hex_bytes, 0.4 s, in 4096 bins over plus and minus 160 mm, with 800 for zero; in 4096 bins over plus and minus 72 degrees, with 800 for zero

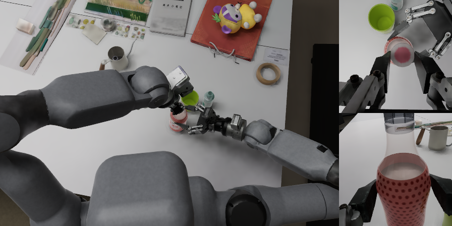R 30 1029 331, -90 29 33, 34 -1 94, 67. L 26 911 328, 28 94 19, 56 0 -83, 30. Camera 1159, -1 95 31, 100 1 0

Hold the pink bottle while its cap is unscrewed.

80080D7F68028017FB0007464147E17BE80D8BEFFF
